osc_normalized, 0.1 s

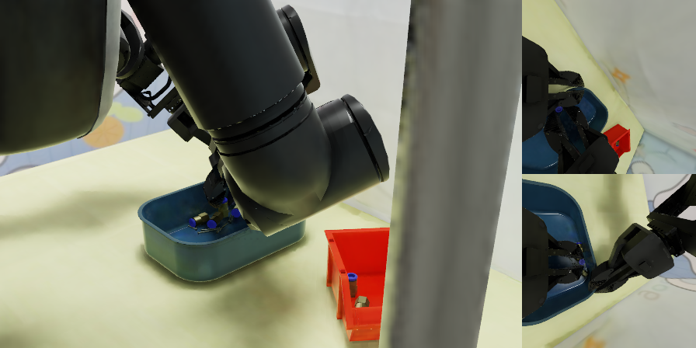R 346 106 37, 15 54 -83, 96 -26 0, 16. L 416 117 59, 46 -55 -70, -71 -70 8, 6. Camera -210 -628 498, 60 69 -41, 76 -65 0

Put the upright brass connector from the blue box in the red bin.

[-0.029, -0.088, 0.123, 0.004, 0.001, 0.003, 1.00, 0.000, 0.000, 0.000, 0.000, 0.000, 0.000, 0.97]
